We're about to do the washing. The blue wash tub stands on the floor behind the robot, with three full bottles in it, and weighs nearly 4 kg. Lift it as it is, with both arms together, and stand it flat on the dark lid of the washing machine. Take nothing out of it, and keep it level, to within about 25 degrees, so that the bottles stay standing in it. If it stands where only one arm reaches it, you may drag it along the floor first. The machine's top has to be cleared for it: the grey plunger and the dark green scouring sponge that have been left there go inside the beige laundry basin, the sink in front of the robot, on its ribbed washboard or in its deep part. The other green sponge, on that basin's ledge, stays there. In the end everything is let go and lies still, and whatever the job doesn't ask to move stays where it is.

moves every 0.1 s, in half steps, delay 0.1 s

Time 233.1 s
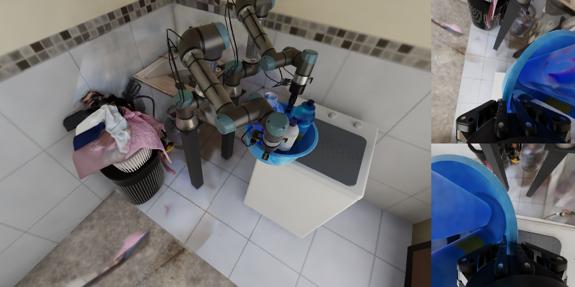C552 R607700463491598480541522589007 L565700391512596527540471587009

R549498509 L548500500
R550498510 L548500500
R552496509 L549498499
R553496511 L550498500
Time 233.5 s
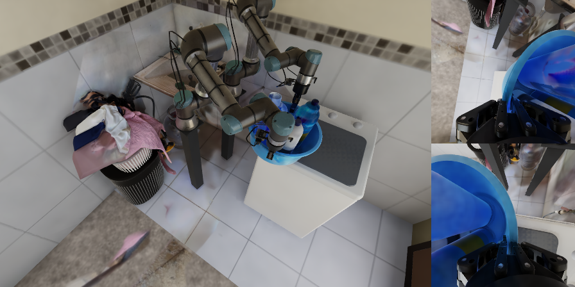C552 R612700464491598480541522589007 L571700392512596527540471587009

R553496511 L550498500
R553496511 L550498500
R550496510 L548498500
R550496510 L548498500
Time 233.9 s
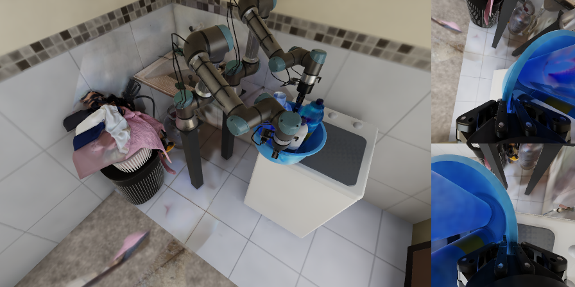C552 R618700466491598480541522589007 L577700393512596527540471587009

R550496510 L548498500
R550494510 L549496499
R553494511 L550496500
R553494511 L550496500
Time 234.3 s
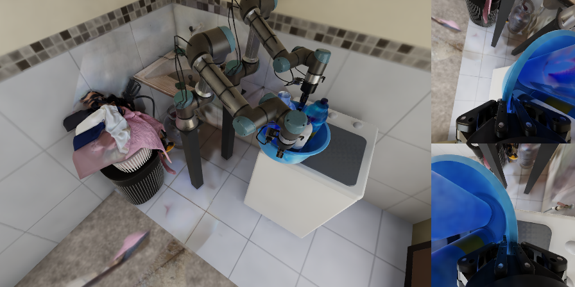C552 R624701467491598480541522589007 L582700394512596526540471587009

R553494511 L550496500
R553494511 L550496500
R550494510 L548496500
R550492510 L548496500
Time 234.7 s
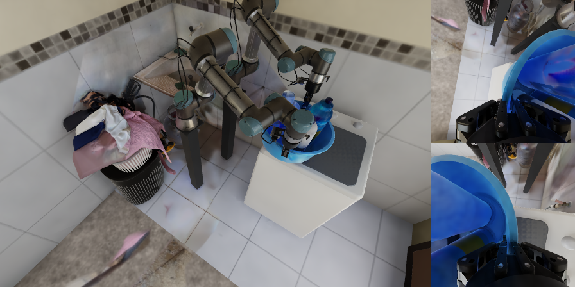C552 R630701468491598480541522589007 L588700395512596526540471587009

R550492510 L548494500
R551492512 L549494501
R551492512 L549494501
R551492512 L549494501
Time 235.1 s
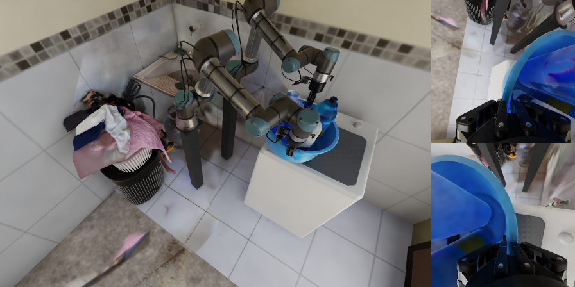C552 R635700469491598480541522589007 L594700396512596526540471587009

R551490512 L550494500
R553490511 L550494500
R550490510 L548494500
R550490510 L548494500
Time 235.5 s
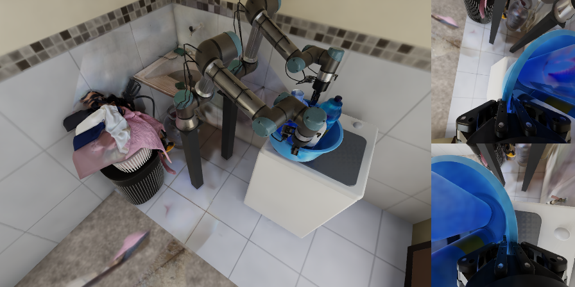C552 R641700470491598480541522589007 L599700398512596526540471587009

R550490510 L549492501
R551490512499498498493 L549492501
R551490512 L549492501
R551490512 L549494501
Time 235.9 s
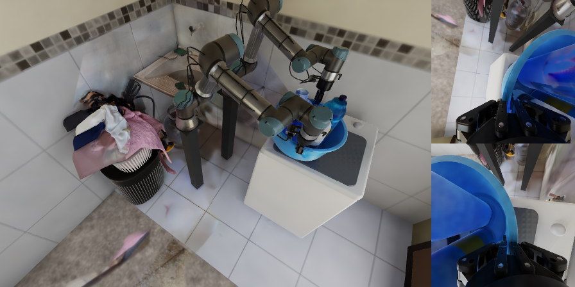C552 R646700471491598480541522589007 L605700399512596526540471587009

R553490511 L549494501
R553490511 L550494500
R550490510 L549494501497498499490
R551492512 L549494501
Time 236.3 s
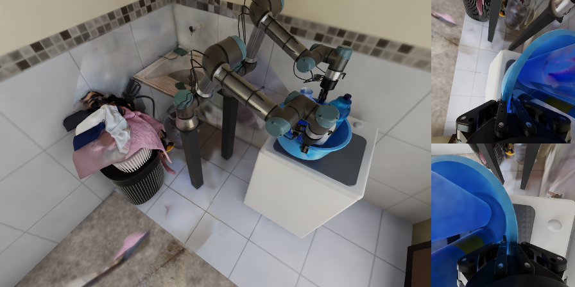C552 R652699472491598480540522589007 L611699400512596526540471587009

R551492512 L549494501
R551492512 L549496501
R551494512 L549496501
R551494512 L549496501
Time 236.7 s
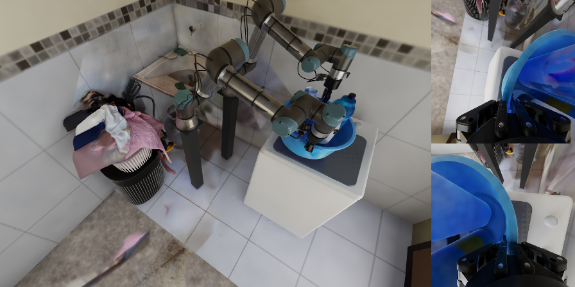C552 R657699474491598480540522589007 L617699401511596526540472587009

R553494511 L549496501
R551492512 L549496501
R548492511 L546496501
R539492508 L538496499
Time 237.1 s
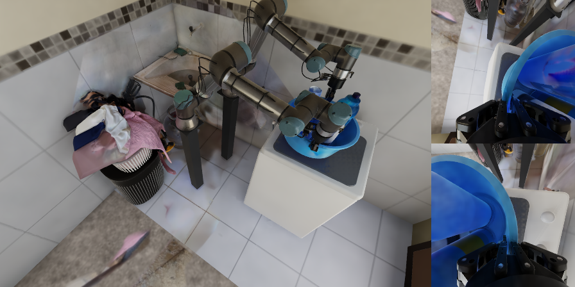C552 R663699475491598480540522589007 L622699402511596526539472587009

R534498508 L532502498
R530502506 L529506497
R529504507 L527508497
R528506506 L527510497
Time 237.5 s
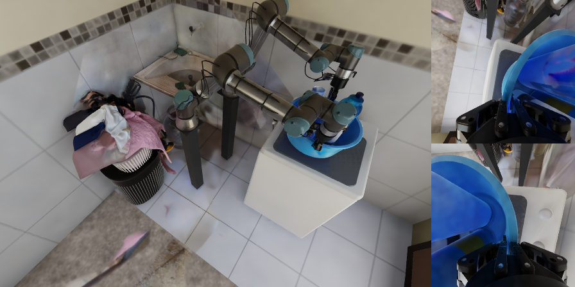C552 R667700476491598480540522589007 L626700403511596526539472588009

R528506506499498498493 L524510496
R525506505 L523510495
R524504503 L521508496
R522502505 L520506494
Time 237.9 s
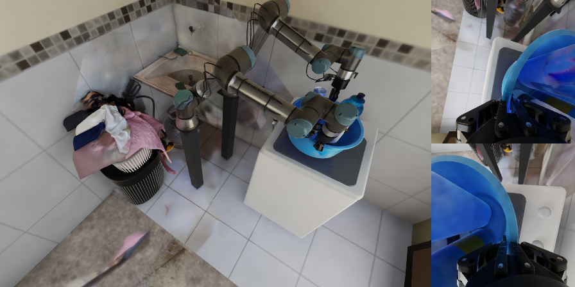C552 R669702476491598480540522589007 L629701403511596526539472587009

R521502503 L518506495
R519500504 L517504493
R518500502 L516504495
R517500503 L514504493
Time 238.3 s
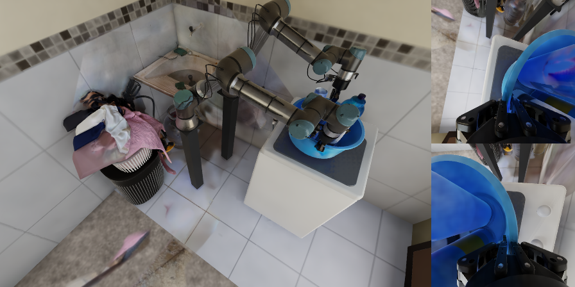C552 R671703477491598480540522589007 L631702404511596526539472587009

R517498503 L513502494
R514498503 L512502492
R514496503 L510502493
R514496503 L510500493
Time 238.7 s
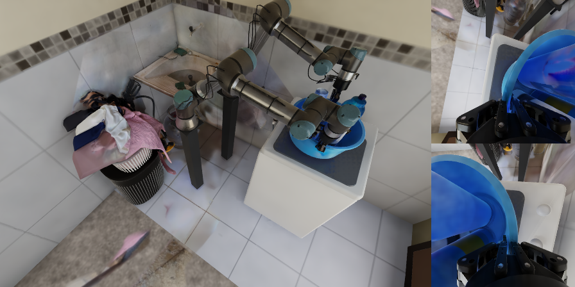C552 R673704477491598480539522589007 L632703404511596526539472587009

R514496503 L510500493
R513496501 L510500493
R513496501 L510500493
R513496501 L510500493
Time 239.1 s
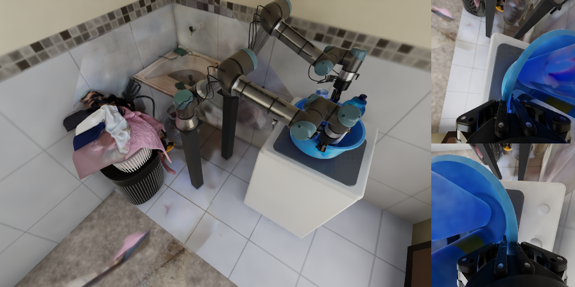C552 R673704477491598480540522589007 L633704404511596526539472587009

R513496501 L510500493
R513496501 L510500493
R511496502 L510500493
R511496502 L509500492
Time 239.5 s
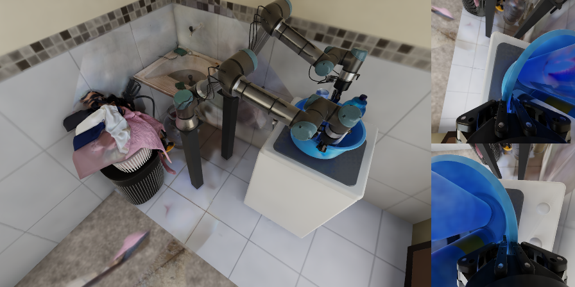C552 R674705477491598480539522589007 L634704404511596526539472587009

R511496502 L507500493
R508494502 L506498491
R508494502 L504498492
R507492500 L504496492
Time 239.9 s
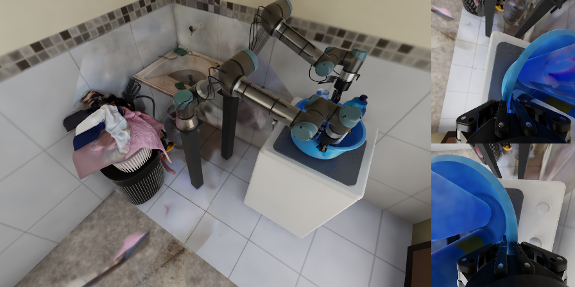C552 R675705477491598480540522589007 L635705404511596526539472587009

R506492501 L502496492
R506492501 L502496492
R506492501 L502496492
R506492501 L502496492
R506492501 L502496492
R506492501 L502496492
R506492501 L502496492
R506492501 L502496492
R506492501 L502496492
R506494501 L502500492
R506496501 L502504492
R506498501 L502508492
R506498501 L502510492
R506498501 L502512492
R504498502 L502510492
R504498502 L502508492
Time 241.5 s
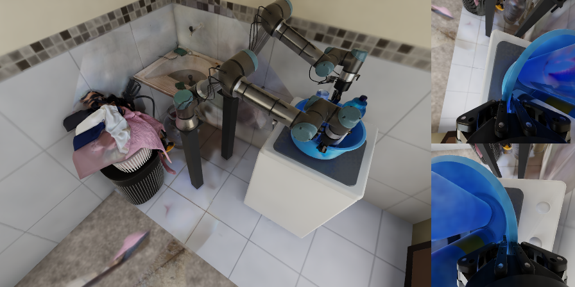C552 R675706477491598480540522589007 L635706404511596526539472588008

R504498502 L502508492
R504498502 L502508492
R504498502 L500508493
R506498501 L500508493
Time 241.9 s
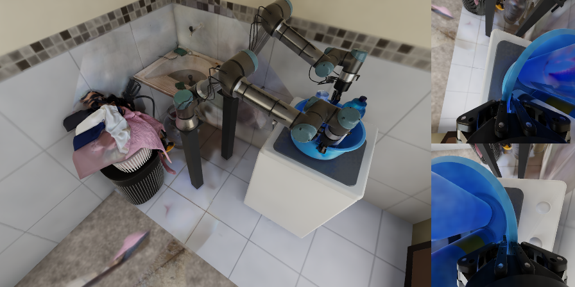C552 R675706477491598480540522589007 L635707404511596526539472588008

R506498501 L500508493
R506498501 L502506492
R506496501 L502506492
R506496501 L502506492
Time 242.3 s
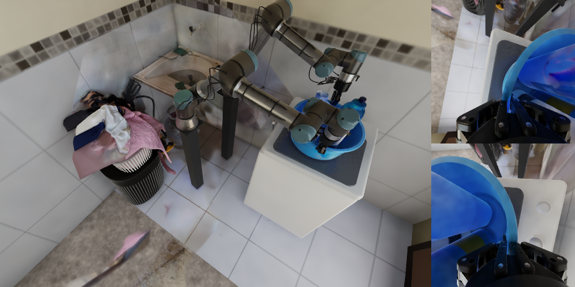C552 R675707477491598480540522589007 L635708404511596526539472588008

R504496502 L502506492
R504496502 L500508493
R504496502 L500506493
R506496501 L500506493
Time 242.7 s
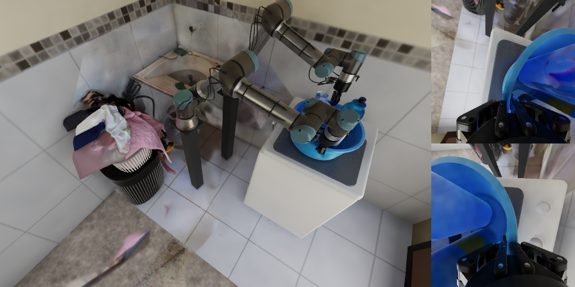C552 R675707477491598480540522589007 L635709404511596526539472588008

R506496501 L500506493
R506496501 L502504492
R506494501 L502502492
R506494501 L502500492
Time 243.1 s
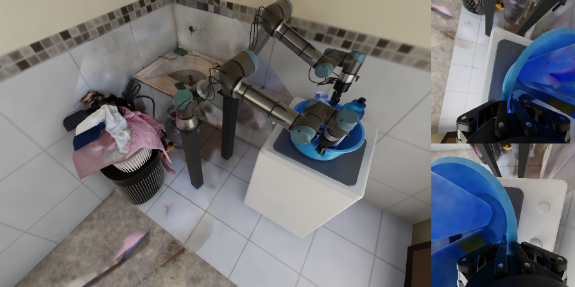C552 R675708478491598480540522589008 L635710404511596526539472588007

R506494501 L500500493
R506492501 L500500493
R506492501 L500500493
R506492501 L500500493
R506492501 L502498492
R506492501 L502498492
R506492501 L502498492
R506492501 L502498492
R506492501 L500498493
R506492501 L500498493
R506494501 L500498493
R506496501 L500498493
R506498501 L500498493
R506500501 L500498493
R504502502 L500498493
R504500502 L500498493
L500498493
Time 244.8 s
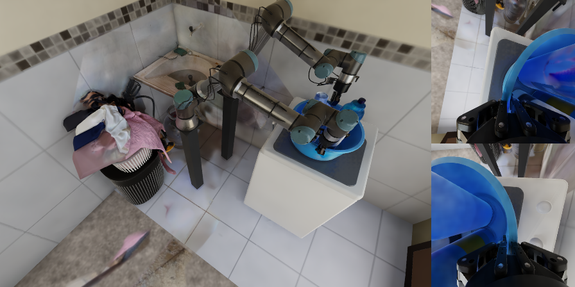C552 R675708477491598480540522589007 L635710404511596526539472588008

R503498501 L500498493
R503496501 L500498493
R503496501 L500498493
R503496501 L500498493
R503496501 L500498493
R503496501 L500498493
R503496501 L500498493
R503496501 L500498493
R503496501 L500498493
R503496501 L500498493
R503494501 L500498493
R503494501 L500498493
R503494501500500500536 L500498493500500500538
R503494501500500500536 L500498493500500500538
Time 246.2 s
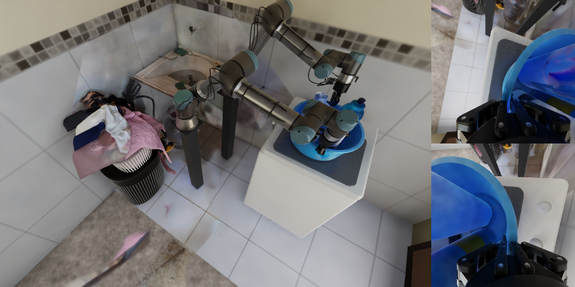C552 R675709478491598480540522589007 L635710404511596526539472588008

R503494501500500500536 L500496493500500500538
R504494499500500500536 L500498493500500500538
R502496499500500500524 L501500497500500500529
R502498499500500500510 L501502497500500500515
